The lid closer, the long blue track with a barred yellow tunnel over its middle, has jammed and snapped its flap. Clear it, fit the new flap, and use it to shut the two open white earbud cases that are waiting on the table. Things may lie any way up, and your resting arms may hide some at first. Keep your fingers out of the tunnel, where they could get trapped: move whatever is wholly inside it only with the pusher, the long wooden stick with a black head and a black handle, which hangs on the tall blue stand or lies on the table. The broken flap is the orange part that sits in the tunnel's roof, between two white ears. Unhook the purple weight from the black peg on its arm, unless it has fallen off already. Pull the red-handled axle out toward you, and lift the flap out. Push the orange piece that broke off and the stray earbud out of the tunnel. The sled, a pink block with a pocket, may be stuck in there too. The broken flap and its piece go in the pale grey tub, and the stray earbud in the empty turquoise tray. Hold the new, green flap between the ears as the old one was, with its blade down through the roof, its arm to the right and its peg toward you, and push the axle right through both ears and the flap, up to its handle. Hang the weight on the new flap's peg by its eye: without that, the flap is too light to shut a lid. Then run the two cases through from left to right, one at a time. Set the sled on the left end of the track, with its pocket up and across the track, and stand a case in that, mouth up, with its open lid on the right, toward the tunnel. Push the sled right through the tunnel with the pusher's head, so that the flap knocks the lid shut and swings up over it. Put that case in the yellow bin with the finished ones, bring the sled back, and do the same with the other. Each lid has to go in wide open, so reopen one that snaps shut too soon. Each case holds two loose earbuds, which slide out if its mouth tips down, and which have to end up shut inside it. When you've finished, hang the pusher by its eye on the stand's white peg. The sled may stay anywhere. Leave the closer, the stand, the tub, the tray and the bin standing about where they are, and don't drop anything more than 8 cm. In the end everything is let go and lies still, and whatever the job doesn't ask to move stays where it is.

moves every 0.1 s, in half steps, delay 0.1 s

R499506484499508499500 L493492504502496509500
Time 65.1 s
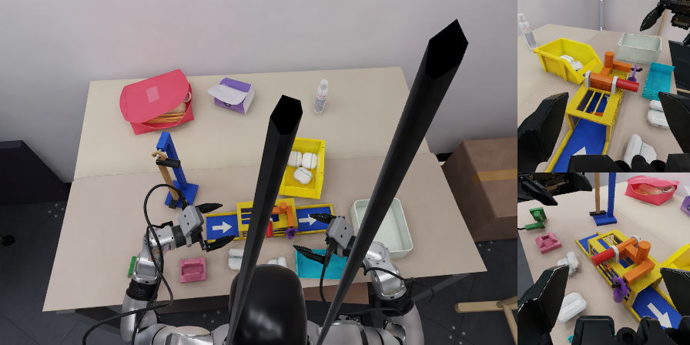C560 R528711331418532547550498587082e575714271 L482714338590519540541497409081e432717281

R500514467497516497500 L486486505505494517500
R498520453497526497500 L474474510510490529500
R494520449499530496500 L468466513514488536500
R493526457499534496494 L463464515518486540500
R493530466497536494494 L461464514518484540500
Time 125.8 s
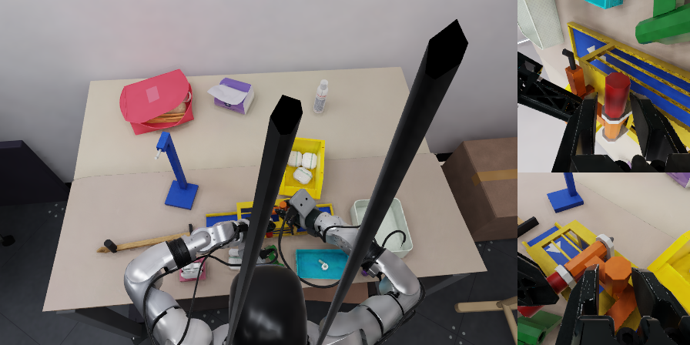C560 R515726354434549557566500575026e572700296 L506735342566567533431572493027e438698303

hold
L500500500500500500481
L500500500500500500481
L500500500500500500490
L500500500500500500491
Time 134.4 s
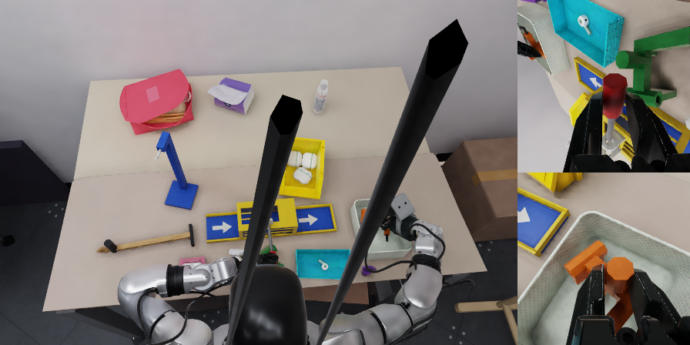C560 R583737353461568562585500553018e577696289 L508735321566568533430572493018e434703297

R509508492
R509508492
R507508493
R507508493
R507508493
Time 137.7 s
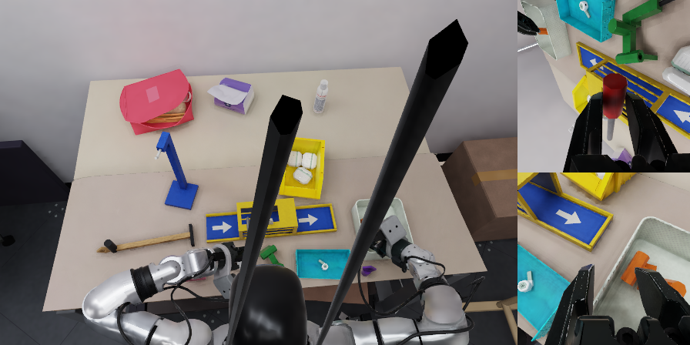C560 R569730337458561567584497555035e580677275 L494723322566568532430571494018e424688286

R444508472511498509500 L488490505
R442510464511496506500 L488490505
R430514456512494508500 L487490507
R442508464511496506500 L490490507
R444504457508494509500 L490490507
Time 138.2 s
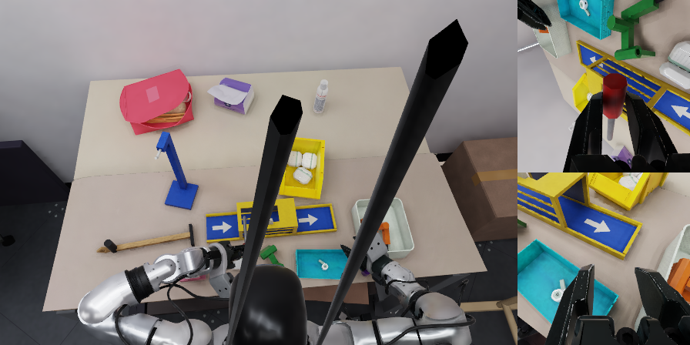C560 R557732330455552572583496555035e580676274 L492721322566568532430571494018e424686284

R443504447507490510500 L488490508
R433504436508488514500 L487490509
R451502453505490512500 L490492507
R443508462505494512500 L490492507
R436514469504500510500 L491492505
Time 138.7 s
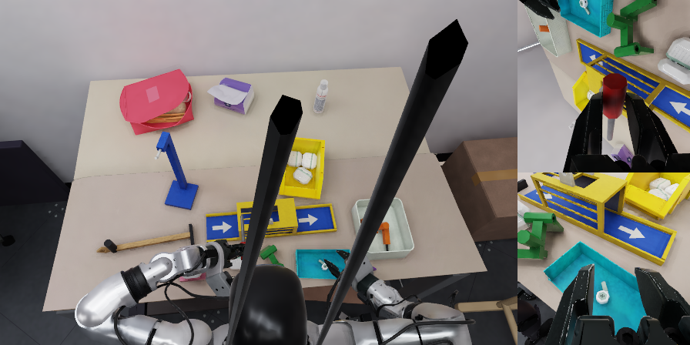C560 R546732321447544573580498560035e581679273 L491720322566568532430571495018e423684282

R419522463504500510500 L490492507
R439518469503498506500 L493492507
R437518471504498504500 L494494508
R439520472504500504500 L495496507
R432520470504500507500 L495496507
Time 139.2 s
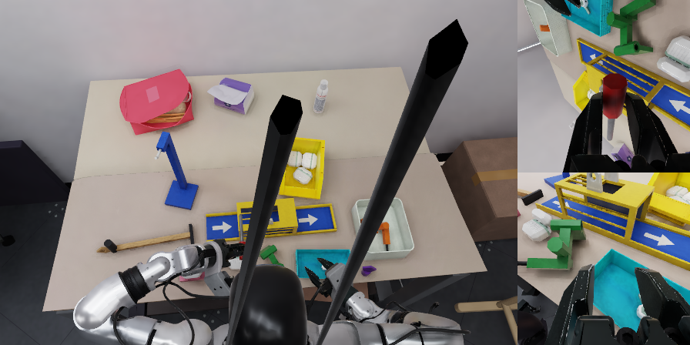C560 R533736317446537576581499558035e582690270 L490719322566568532430571495018e423684282

R443516474e493562474 L495496507
R458512479501498501500e492544477 L495496507
R467506485503498503500 L497498506
R469502487 L498498504
R469504485501498504500
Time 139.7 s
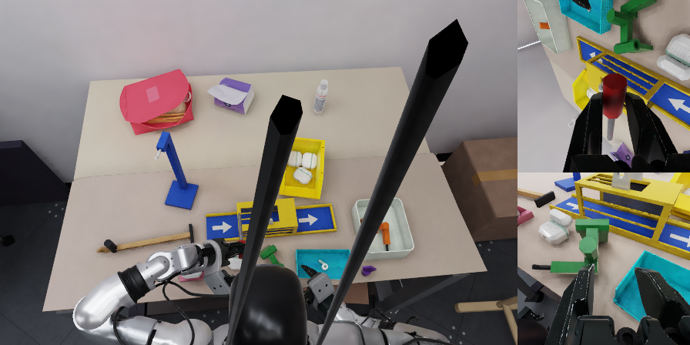C560 R524739314446533577582499558035e581701267 L489719323566568532430571494018e423683282

R474506483
R474504483501500504500
R474502483
R474502483
R477506483
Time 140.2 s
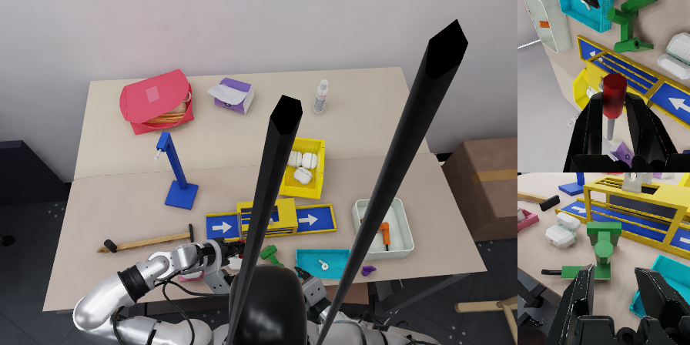C560 R520740313446531578582498557035e579706265 L489719323566567533431572493018e423683282

R482502487
R486498488
R491496490
R491496490
R491496490
R491498490
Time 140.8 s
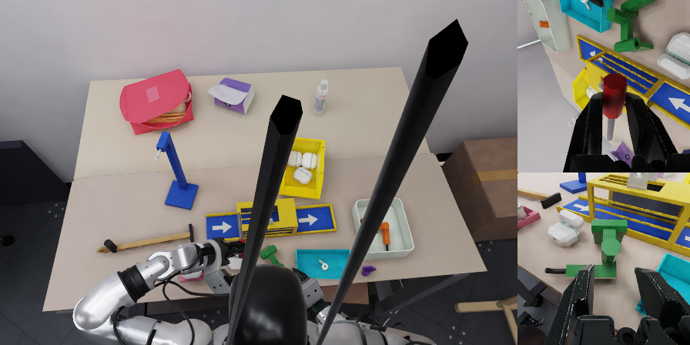C560 R519741312446531578582498557035e578708265 L489719323566567533430572493018e423683282

R493498490
R495498494
R497498497
hold
hold
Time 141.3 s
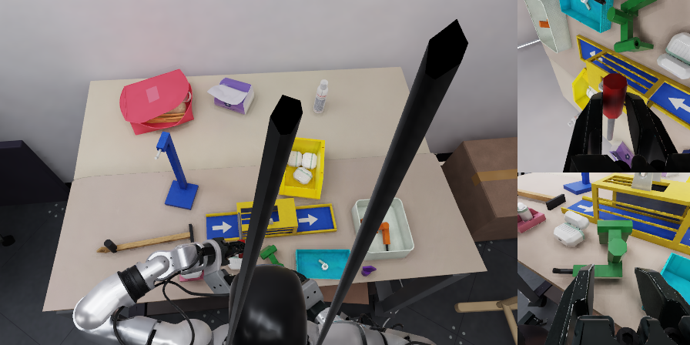C560 R518740311445531578582500558035e578709265 L489719323566567533430572493018e423683282

hold
R491504514501500501500
R482506528503502503500
R480512535
R485518531
R488518528
R488516528
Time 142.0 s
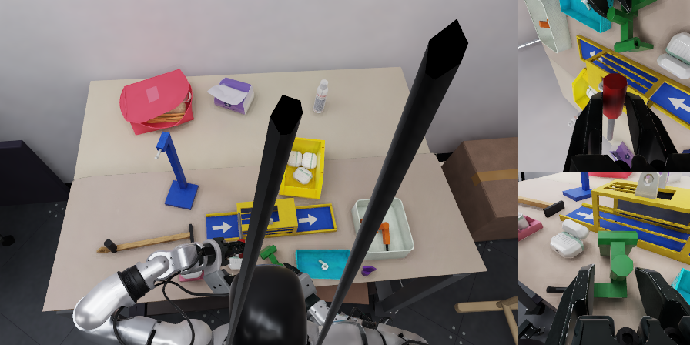C560 R513741317445528578582500558035e575714268 L489719323566567533430572493018e423683282

R492512521
R498510513
R502506509499502499491
R504502507500502500491
R503500506500500500494
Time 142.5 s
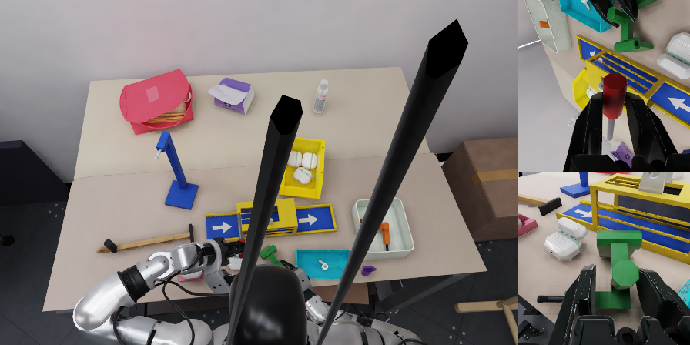C560 R511743319445529578582500558030e574716269 L489719323566567533430572493018e423683282

R503500506
R503498506
R503498506
R503498503500502500481
R501500501500502500481
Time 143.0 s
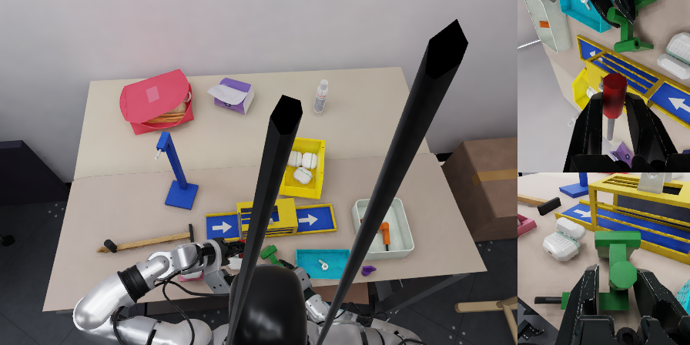C560 R512743319445529578582500557022e574716269 L489719323566567533430572493018e423683282

R500500500500500500490
R500500500500500500490
R500500500500500500490
hold
hold
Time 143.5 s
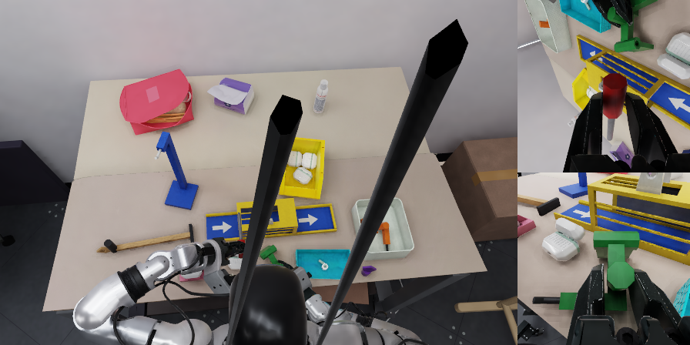C560 R512743319445529578582500557018e574715270 L489719323566567533430572493018e423683282

R500476500
R501450499500496500490
R501426501497484500490
R503418503496476501490
R497414508496468501490
R495414513494466500490
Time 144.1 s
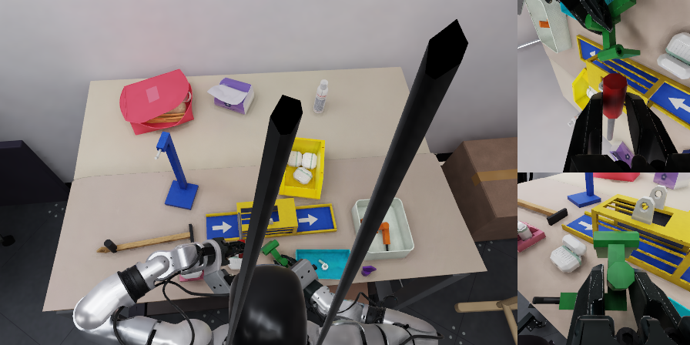C560 R514732320439532572576498565018e579705273 L489719323566567533430572493018e423683282

R494428514496472501490
R494434520494472500490
R492432529494468497490
R497444532496476496490
R497450541493476493490
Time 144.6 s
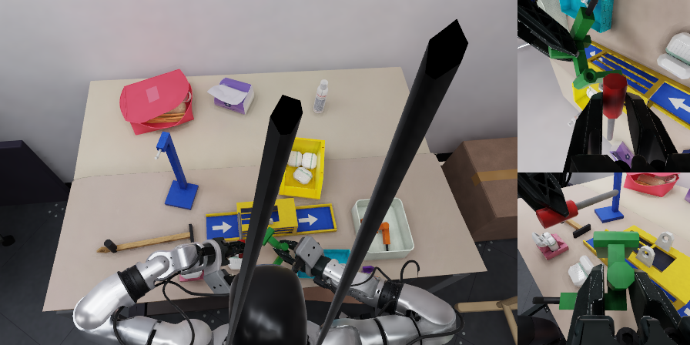C560 R512716325424536554557498582018e581689280 L489719323566567533430572493018e423683282

R494450549493472490490
R498458545496478490490
R502472550493478487490
R500472562494474481490
R500472579498468477490
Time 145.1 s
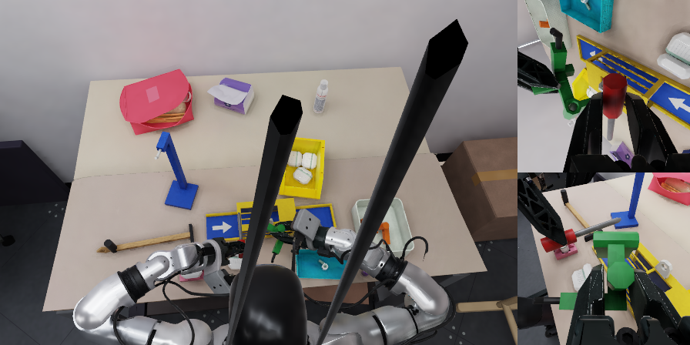C560 R509706333416543534537498593018e578688288 L489719323566567533430572493018e423683282

R512494581493472471490
R518508570494478473490
R520512557495482477490
R524514546498484480490
R520508542501484483490
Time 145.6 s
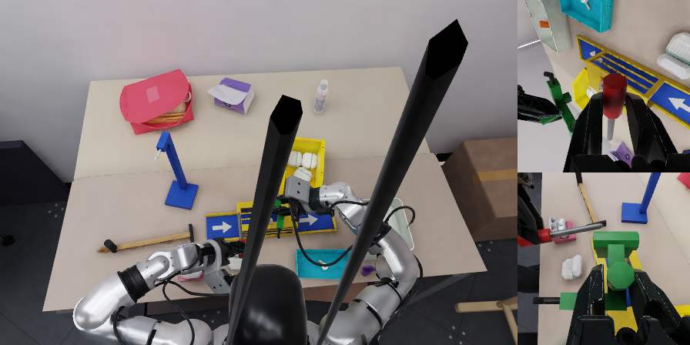C560 R509705346419557511513499599018e567688304 L489719323566567533430572493018e423684282

R520506536502484485490 L517514495
R520508531502484487490 L532530490
R520506525502486490490 L547546486
R518504522503488492490 L550552486498500504490
R512496516503492494490 L533536491
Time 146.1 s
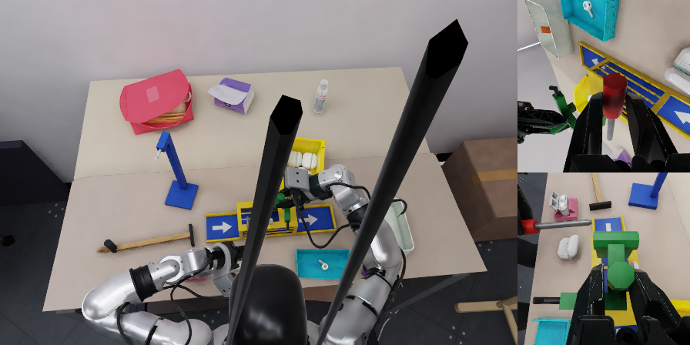C560 R512709351425566499499501600018e560687309 L496723322568567531432573493018e425689286

R509494513504494496490 L524534494
R507492510506496497490 L523532495
R505490509504496499490 L532532490
R502488509 L521526494e518540513
R502488509504498499490 L517522492e515534508
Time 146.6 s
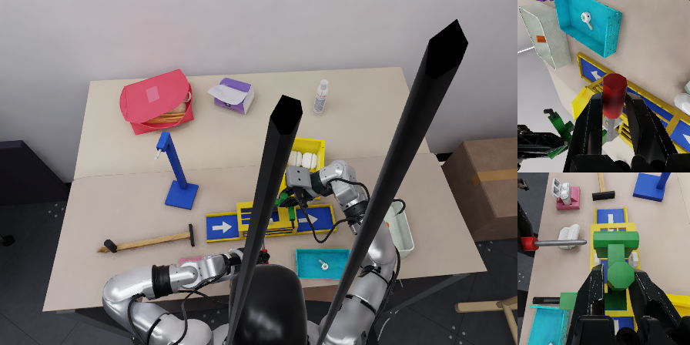C560 R514711352427568495494502600018e558687311 L503730320567568531431572492018e429697293

R502488509 L514516495
R502488509 L513510502
R500490508 L512514495
R500490508504498499490 L512514495
R501490507 L512514495
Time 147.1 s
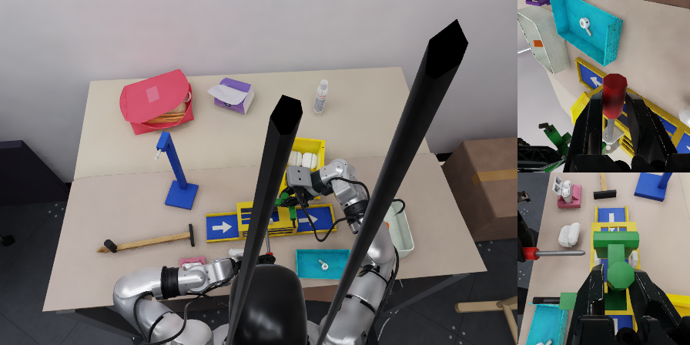C560 R514711353427569494493501600018e557687311 L507733320566568532430571492018e432703295

R502492509 L509514495
R503492506 L506508495
R500490506e499486501 L502504496
R497490503e499486501 L502502496
R499492501 L502502496
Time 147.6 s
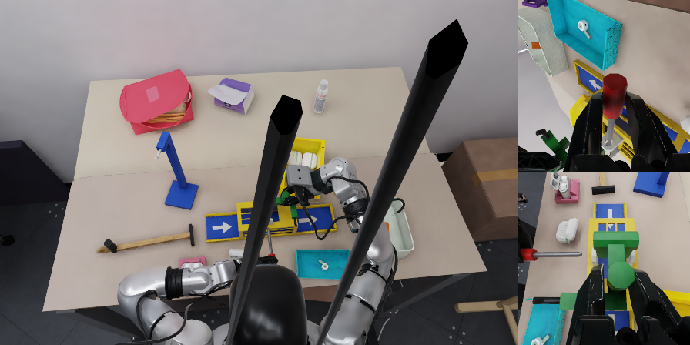C560 R514711353429570494492500600018e557686312 L508735319566568532430571492018e434704296

R500496500 L502502496
R500496503 L502500496
R499496501 L502500496
L502500496
hold
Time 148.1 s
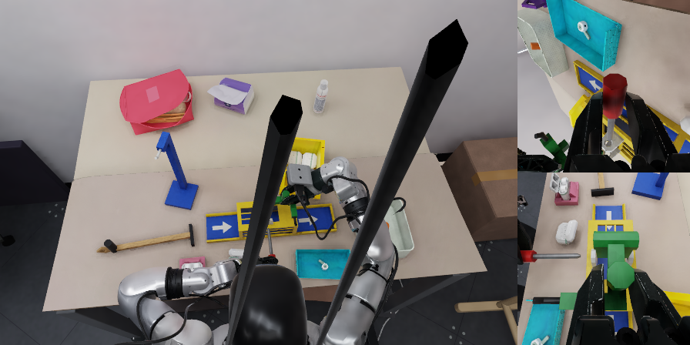C560 R515710354428570495493500600018e557685312 L508735319566568532430571493018e434705296

hold
hold
hold
R500504500 L500500503
R497510500500498500490 L500500506
R497526500 L500500511
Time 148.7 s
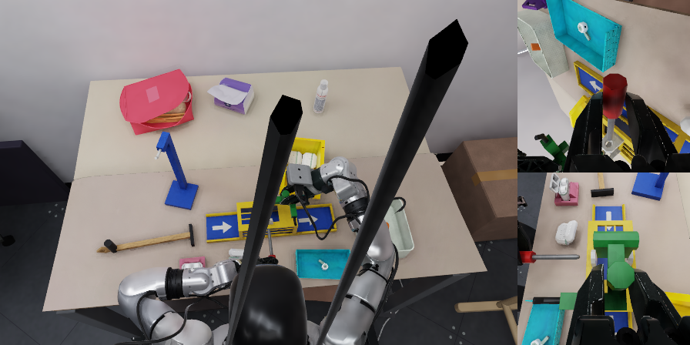C560 R514710354428570495493499600018e557686312 L508735319566568532430571493018e434705296

R497542500 L499500514
R500550500 L499498514
R500548500 L500498511
R501536501 L501496510
R501532501 L501496510
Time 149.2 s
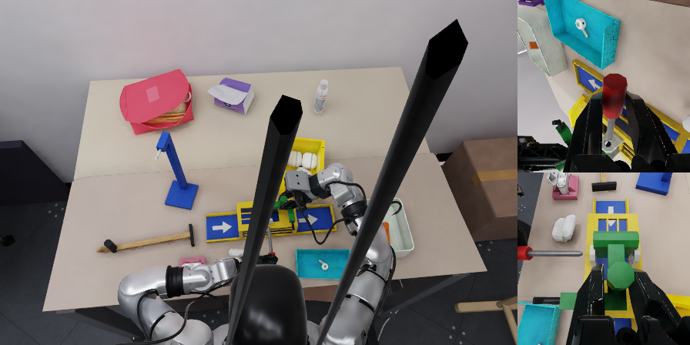C560 R514718353428569494491500600018e557689312 L508736321566568532430571493018e434704296

R501528501 L501496510
R500528500 L500496508
R500524500 L500496508
R500524500 L500494508
R503526500 L500494508
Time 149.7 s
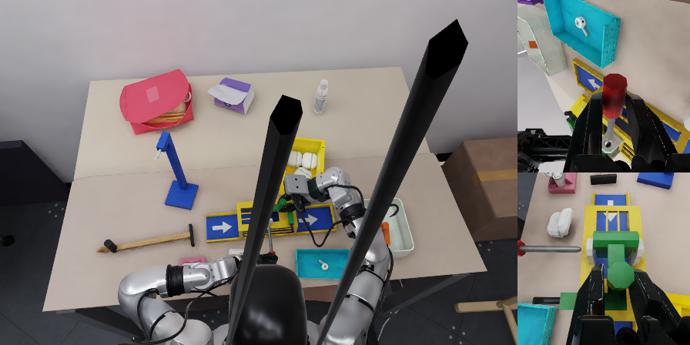C560 R514722354428569494491499600018e556692312 L508736321566568532430571493018e434704297

R501526499 L500494508
R501520499 L500496508
R501512499 L500496508
R501508499 L500496506
R501508499 L500494506
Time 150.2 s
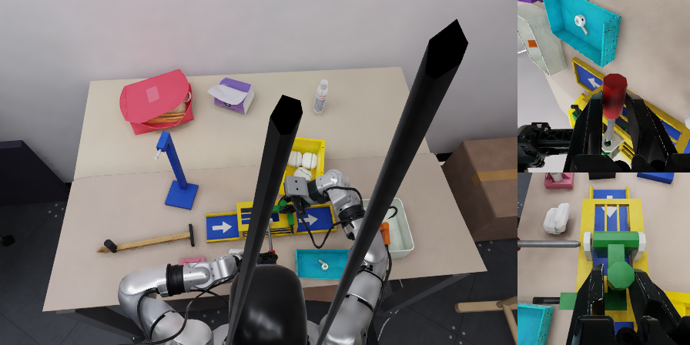C560 R514725354428569495492499600018e556693312 L508736322566569532430571493018e434704297

R501508499 L500494506
R501508499 L500494506e500506497
R501506499 L498496504e500508497
R501504499
hold
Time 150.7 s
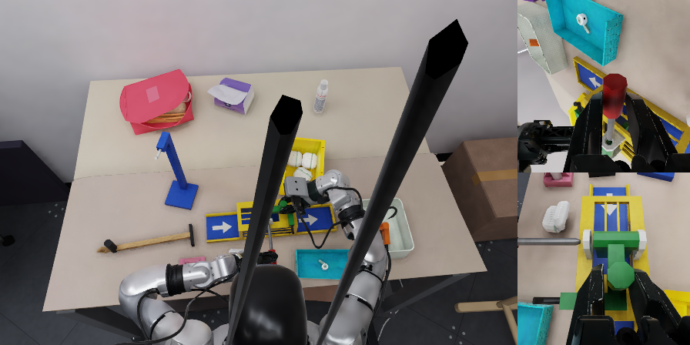C560 R514726354428569495492499600018e555693312 L508735322566568532430571493018e434705296

hold
hold
hold
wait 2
R499502499 L501502501500502500490
R497504500 L500500503
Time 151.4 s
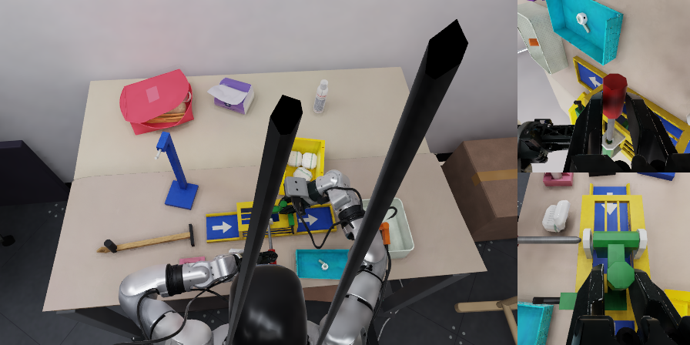C560 R514726354428570495492499600018e555693312 L508735323566568532430571493018e434705296

L500498511
L499496517
L498498515
L499498514
L501498516
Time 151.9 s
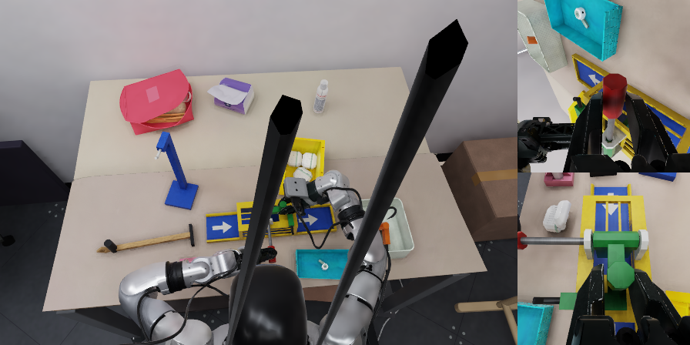C560 R514726354428569494491499600018e555694312 L508735325566568532430571494018e434704297

L501498516
L499498514
L501498516
L499498514
L501498510
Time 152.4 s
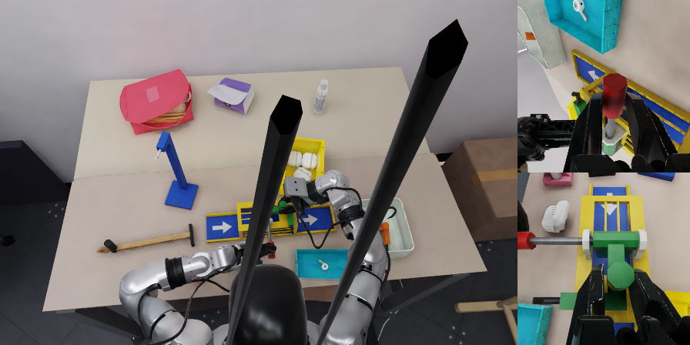C560 R514726354428569495492499600018e555694312 L507735328566568532430571494018e435703298

L501498504
hold
hold
hold
hold
L501498513
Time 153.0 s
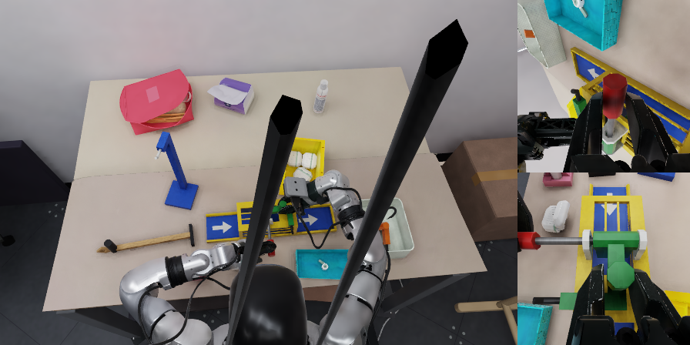C560 R514726354428569495492499600018e555694312 L507735329566568532430571494018e435703298

L499496525
L499496534
L499496537
L500496535
L500496533
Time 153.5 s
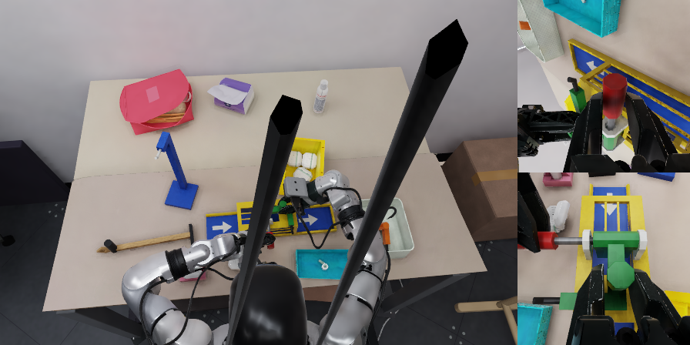C560 R514726354428569495492499600018e555694312 L507735335565569532429570494018e436702300

L500496524
L501496518
L501496518
L501498516
L501498516
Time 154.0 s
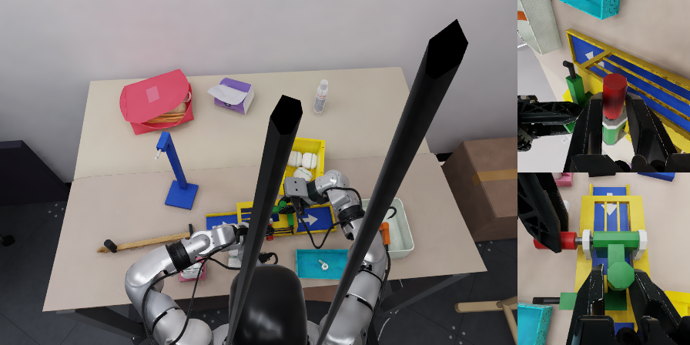C560 R514726354428569495492499600018e555694312 L506735340565569532429570494018e438701302

L501498516
L501496516499502499490
L502496509
L503496506
L503496506
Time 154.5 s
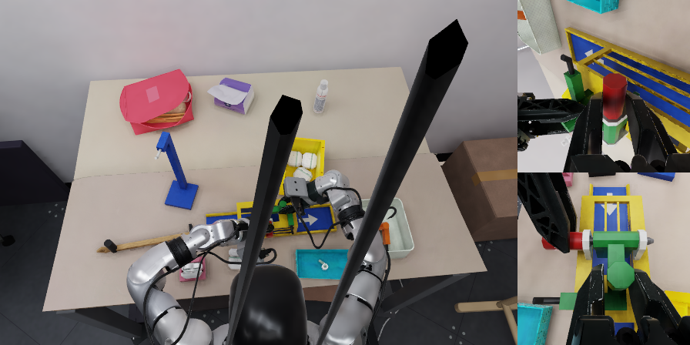C560 R514726354428569495492499600018e555694312 L506735341566569530429570494017e439700303

L503496506
L503496506
L503496506
L503496506
L503496506
L503496506
L503496506
L503496506
L503496506
L503496506
R500500497500500500518 L503498503501500499515
R500500500500500500518 L500500500500500500515
R500496500501498501514 L497502500501500501511
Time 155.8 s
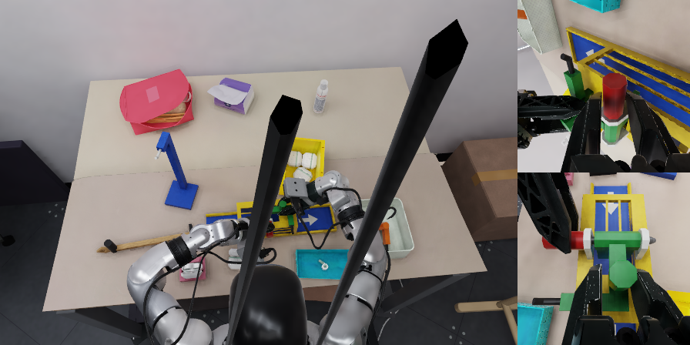C560 R514727353429570493492501600027e555694312 L506735342566569530430571494024e439700303

R501488507
R508464506 L482482492
R513442505 L465466486
R532434506504506504500 L451450477496498498500
R546438506502510509500 L452446471493498495500
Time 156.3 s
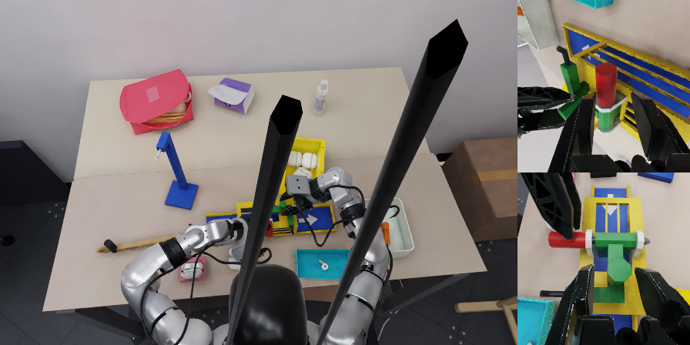C560 R516722354429570495491499600035e557692311 L502733341565570531428569493030e436698301

R563456507505516514500 L456464470487494495507
R571472506508520517500 L464484470482490492507
R571484506511522517500 L473496473480488494500
R567486496511524517500 L466500475478482493506
R564486487511526520500 L463502472476480492506
